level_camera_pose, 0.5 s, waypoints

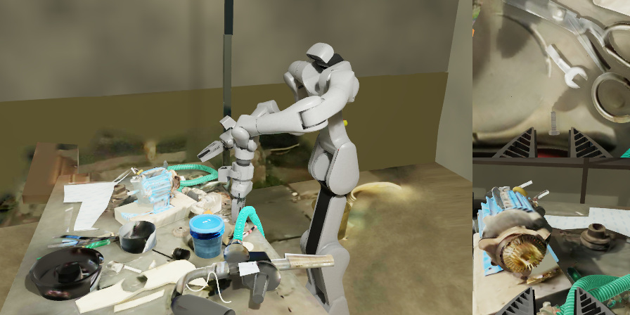R -150 671 1845, -81 48 -33, -38 0 93, 36. L 4 832 1576, -9 100 4, 42 0 91, 29. Camera 870, 0 34 94, 100 0 0
R463668711419548467462500593036 L501708644491600504542500591029

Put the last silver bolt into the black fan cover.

L500712645490599505541500591030
